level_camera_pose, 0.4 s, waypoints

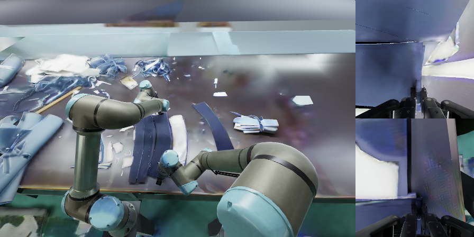R -116 887 301, -24 97 8, -30 0 -95, 9. L -149 886 815, 24 97 9, -31 0 95, 9. Camera 915, -1 76 65, 100 2 0
R471722325476597508470500405009 L463721454524597509469500595009

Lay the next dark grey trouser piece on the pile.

R471697328476597508470500405000 L463697451525597509469500595000
